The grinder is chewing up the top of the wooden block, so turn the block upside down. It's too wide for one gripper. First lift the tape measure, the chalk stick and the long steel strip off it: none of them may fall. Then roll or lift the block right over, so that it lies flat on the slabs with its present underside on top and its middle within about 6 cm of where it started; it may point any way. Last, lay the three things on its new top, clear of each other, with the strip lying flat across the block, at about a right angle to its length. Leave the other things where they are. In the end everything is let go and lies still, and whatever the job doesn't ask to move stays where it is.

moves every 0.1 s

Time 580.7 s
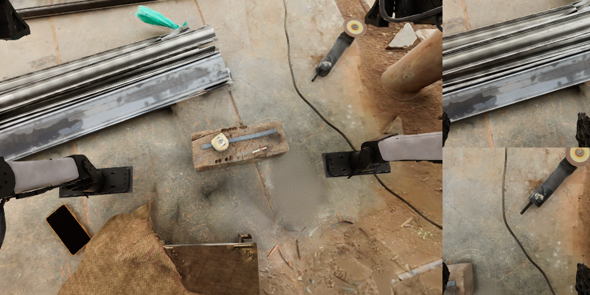C576 R599602349496588548599499511094 L399597334493589545599502511094

R498504498499497499460 L510505497499502500491
R495508495498494498460 L519511494497504501491
R493513493497490497475 L530517490496507502495
R491515491497487497495 L534516487498506502500
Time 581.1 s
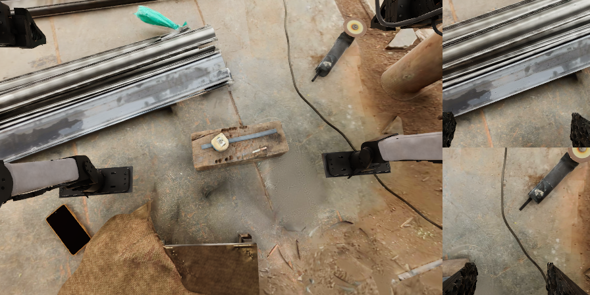C576 R599605348497589545599496515052 L406604333497592539600502502086

R489514490498485497500 L535513485499505503500
R490507492500488499500 L521505490501502502500
R489505491500487499500 L520507491501501502500
R489506491500486499500 L522511491500501502500
